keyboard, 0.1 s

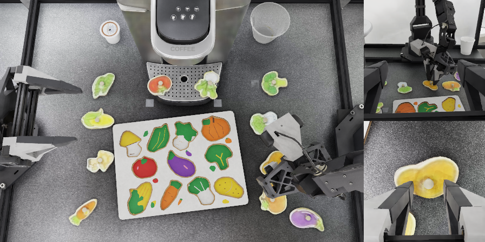R 213 769 94, -13 96 24, 85 -1 52, 30. L -174 476 135, 100 -9 0, 0 -4 -100, 71. Camera 792, -1 97 25, 100 1 0

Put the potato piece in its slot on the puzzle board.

R> x5 L> x4
